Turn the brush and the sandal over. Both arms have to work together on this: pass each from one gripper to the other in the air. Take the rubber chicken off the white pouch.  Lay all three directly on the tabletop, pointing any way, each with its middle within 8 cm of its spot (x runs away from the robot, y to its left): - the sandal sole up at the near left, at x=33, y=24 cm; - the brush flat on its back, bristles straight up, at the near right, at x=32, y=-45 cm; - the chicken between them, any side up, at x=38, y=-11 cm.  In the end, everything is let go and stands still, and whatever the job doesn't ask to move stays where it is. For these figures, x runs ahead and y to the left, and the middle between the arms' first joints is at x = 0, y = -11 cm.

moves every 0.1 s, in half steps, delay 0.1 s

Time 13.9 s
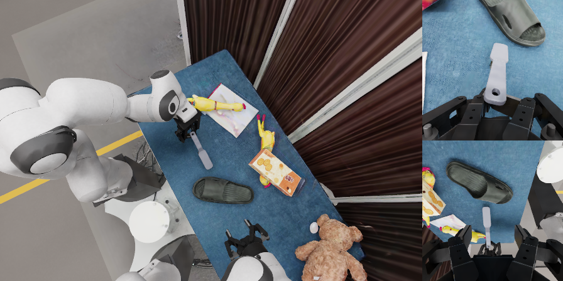C576 R524721231471579555411498455060e439628152 L485761321530586458425493434000e406626292

L482546536503512498500
L483554538502514496500
L487556533504512495500
L490552527504510495500
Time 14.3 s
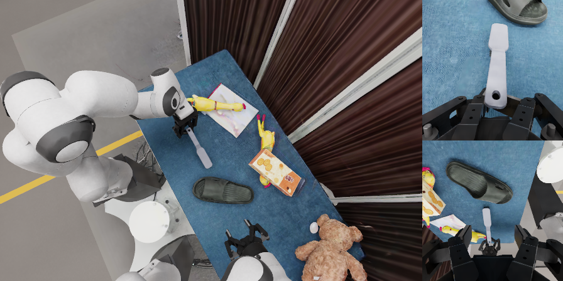C576 R524721231471579555411498455060e439628152 L481771327527586457420496441000e414628297

L494536517502508496500
L496528512501506497500
L497524511501506497500
L498524508
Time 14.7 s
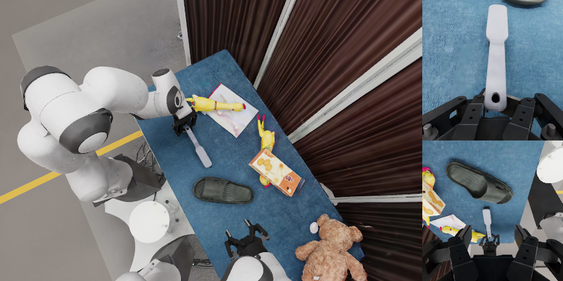C576 R524721231471579555411498455060e439628152 L479779331526587457416498446000e421631302

L500522507501504497500
L500514507
L499514505502502499500
L500514504502502499500
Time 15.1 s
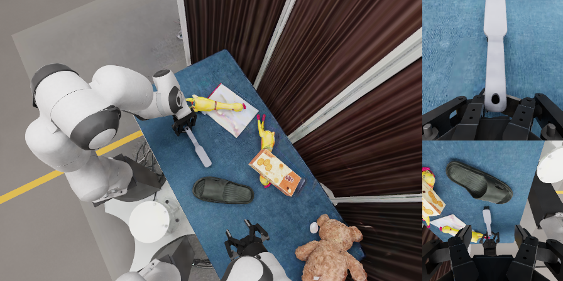C576 R524721231471579555411498455060e439628152 L479783332525587457415499448000e425633305

L502516503502504499500
L502516503
L500508504
hold
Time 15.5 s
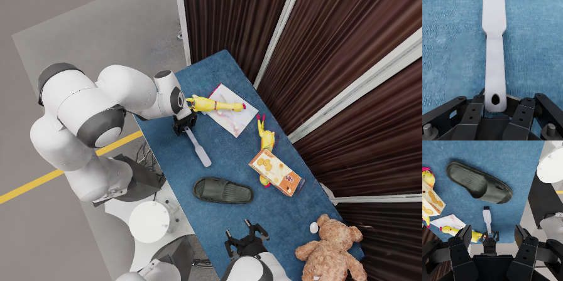C576 R524721231471579555411498455060e439628152 L478786332524587457414499450000e427635306

hold
hold
hold
L501498502501500497540
L501498502502500499540
